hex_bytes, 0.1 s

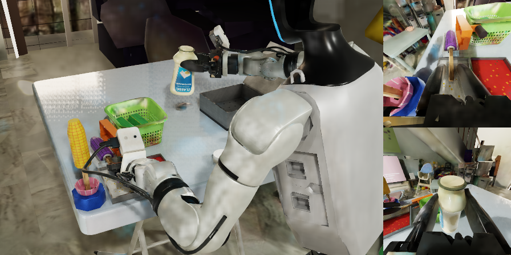R -16 387 1027, -99 3 12, 12 0 99, 44. L -160 539 791, -49 43 76, 86 13 49, 19. Camera 571, 0 48 87, 100 0 0

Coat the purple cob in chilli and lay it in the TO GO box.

800800800800800800FFF8038047FF800800800C06
